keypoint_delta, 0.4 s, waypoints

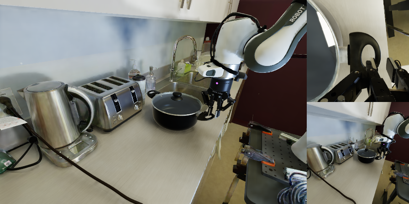R 257 322 523, 0 100 1, 71 0 -71, 22. Camera 450, 1 46 89, 100 -3 0

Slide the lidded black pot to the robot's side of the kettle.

R503532504501500501501500501
